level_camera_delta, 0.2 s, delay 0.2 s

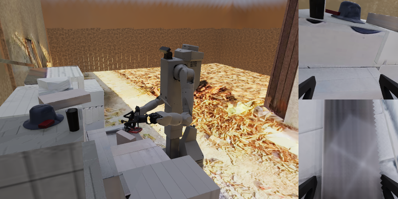R -286 1161 2099, -48 87 -9, -18 0 98, 89. L -171 622 1269, -99 1 -14, -14 -19 97, 89. Base. Camera 1193, 0 34 94, 100 0 0

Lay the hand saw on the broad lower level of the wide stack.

R500505495500499500501 L500500500500500500500 B500500498
